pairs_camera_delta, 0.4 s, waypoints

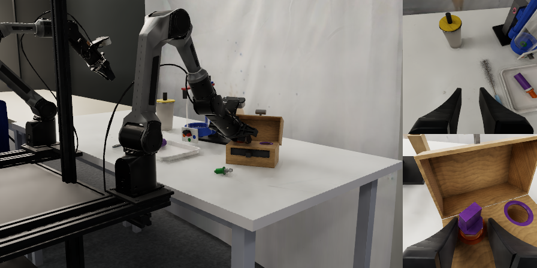R 129 15 1300, 50 44 75, 79 13 -60, 39. L -340 -216 1531, 52 65 56, 59 19 -78, 25. Camera 349, 0 -98 -20

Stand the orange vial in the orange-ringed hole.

R: position x=-24 y=-25 z=-24 rotation rx=-0.2 ry=-1.8 rz=-2.7 grip=+1 | L: position x=+0 y=+0 z=+0 rotation rx=+0.0 ry=+0.0 rz=+0.0 grip=+1
